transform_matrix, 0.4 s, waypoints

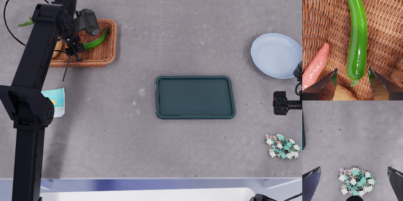R 277 -420 174, 31 -13 -94, -8 -99 11, 88. L 573 237 71, 34 4 -94, -88 -33 -33, 41. Camera -4 -3 848, 41 -2 -91, -3 -100 1
right matrix: 0.948 -0.084 0.308 0.277 -0.046 -0.990 -0.130 -0.420 0.316 0.109 -0.943 0.174; gripper: 0.088
left matrix: 0.320 -0.884 0.340 0.573 -0.944 -0.327 0.037 0.237 0.078 -0.333 -0.940 0.071; gripper: 0.041

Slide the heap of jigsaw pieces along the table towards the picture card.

right matrix: 0.939 0.181 0.293 0.268 0.212 -0.974 -0.077 -0.427 0.271 0.134 -0.953 0.159
left matrix: 0.475 -0.833 0.283 0.539 -0.875 -0.481 0.053 0.250 0.092 -0.273 -0.958 0.095; gripper: 0.042
